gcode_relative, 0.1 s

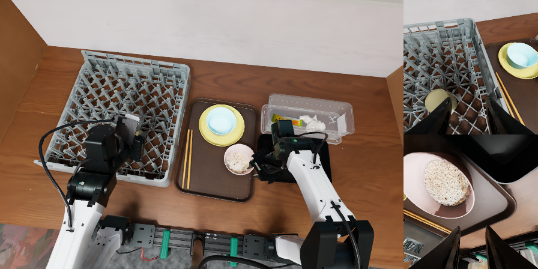R 240 -162 109, -5 35 -94, -78 -60 -17, 28. L 293 210 231, 78 -19 -59, -24 -97 -1, 38. Camera 41 7 899, 37 2 -93, 10 -100 2

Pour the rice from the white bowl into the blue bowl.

T1 G91 G1 X0.2 Y-0.2 Z-3.0 A0.0 B0.2 C-0.3 S28.4
T2 G91 G1 X0.0 Y0.0 Z0.0 A0.0 B0.0 C0.0 S36.5
